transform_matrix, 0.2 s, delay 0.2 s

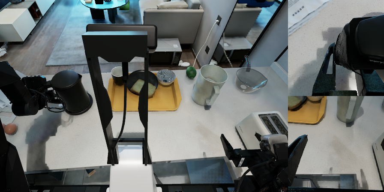R 139 -331 266, 94 1 -33, 2 -100 5, 101. L 415 439 130, 70 37 -61, 39 -91 -10, 21. Camera -51 -24 708, 62 -1 -78, 0 -100 2
right matrix: 0.327 0.024 0.945 0.139 0.051 -0.999 0.008 -0.331 0.944 0.046 -0.327 0.266; gripper: 0.101
left matrix: 0.593 0.392 0.703 0.415 0.164 -0.914 0.372 0.439 0.788 -0.105 -0.606 0.130; gripper: 0.021

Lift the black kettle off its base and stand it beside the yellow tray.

left matrix: 0.580 0.397 0.711 0.418 0.164 -0.912 0.375 0.440 0.798 -0.101 -0.595 0.167; gripper: 0.000
